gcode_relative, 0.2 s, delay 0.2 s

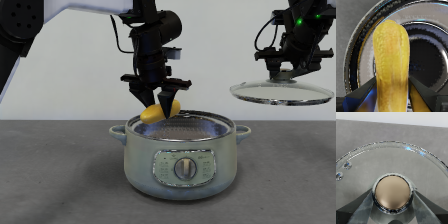R 444 -276 229, 75 3 -66, 5 -100 1, 46. L 387 9 152, 27 -15 -95, -56 -83 -2, 33. Camera -334 -15 334, 97 1 -24, 1 -100 0

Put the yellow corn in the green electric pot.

T1 G91 G1 X0.0 Y0.0 Z0.0 A0.0 B0.0 C0.0 S0.7
T2 G91 G1 X-5.3 Y-9.3 Z-20.6 A0.0 B-0.1 C-2.0 S0.0
